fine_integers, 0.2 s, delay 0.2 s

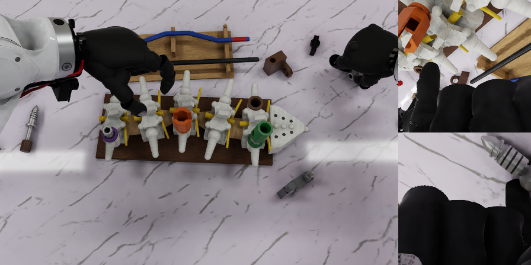R 537 -301 13, -5 6 -100, -90 -43 2, 15, tips -11 -131 204, -4 -148 196, -24 -125 103, -9 -127 94, 10 -120 89. L 421 89 149, -55 -42 -72, 78 -57 -26, 41, tips -14 133 200, -5 178 193, -15 136 94, 0 136 82, 16 127 79. Camera 151 -2 700, 35 2 -93, 0 -100 -2
53698,-30129,1286,-26308,16673,1147,1479,-1056,-13107,20444,-407,-14808,19593,-2422,-12493,10318,-863,-12690,9399,975,-12009,8923,42090,8943,14937,24493,14007,-11215,4106,-1353,13314,20004,-519,17757,19310,-1487,13576,9392,25,13550,8239,1591,12652,7936

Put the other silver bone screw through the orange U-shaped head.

53617,-30098,2283,-26369,16612,1193,185,-1058,-13107,20445,-407,-14811,19595,-2423,-12493,10318,-864,-12691,9399,974,-12009,8922,42145,9027,14902,24472,14041,-11206,4471,-1292,13374,19982,-480,17696,19284,-1487,13577,9392,25,13551,8239,1590,12652,7936
